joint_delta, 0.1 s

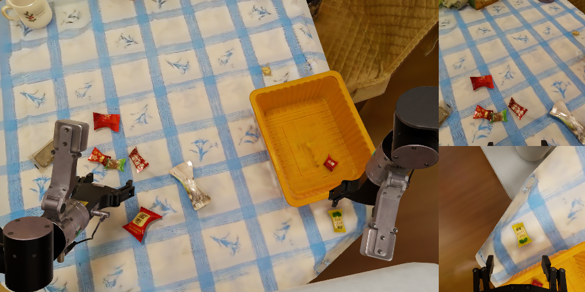R joints 93 72 -121 -124 -9 -9 67, 235 -250 94, -14 8 -99, 51 86 0, 70. L joints 8 37 5 -126 -41 68 1, 395 193 123, 56 -31 -77, -45 -89 4, 71. Camera 119 53 861, 37 -10 -92, -27 -96 0

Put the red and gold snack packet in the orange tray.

R524549524568621510525501 L384676670525371507513500
